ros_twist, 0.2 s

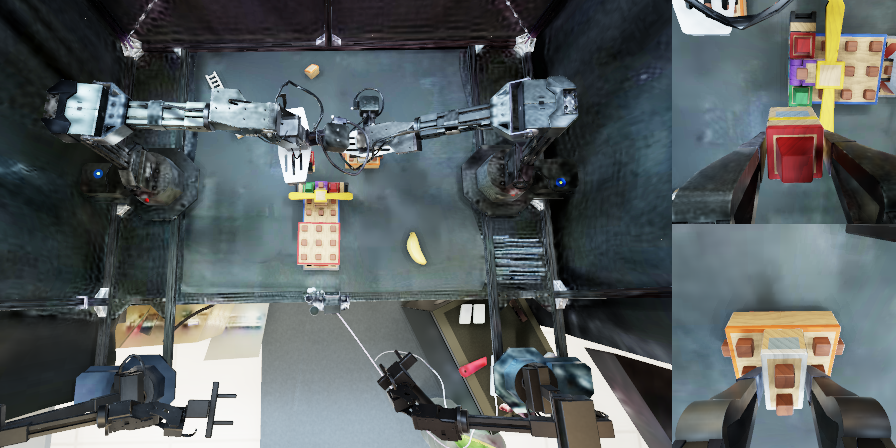R 79 -90 59, 27 2 -96, 0 100 3, 31. L -17 53 236, 2 -22 -98, -100 -3 -2, 30. Camera -310 -5 1035, 19 -1 -98, -1 -100 1

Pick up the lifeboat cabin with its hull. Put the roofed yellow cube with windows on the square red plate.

right_twist: {linear: {x: 0.000, y: 0.000, z: 0.000}, angular: {x: 0.00, y: 0.00, z: 0.00}}
right_gripper: {position: 0.019}
left_twist: {linear: {x: -0.133, y: 0.025, z: 0.062}, angular: {x: 0.01, y: -0.01, z: 0.00}}
left_gripper: {position: 0.019}
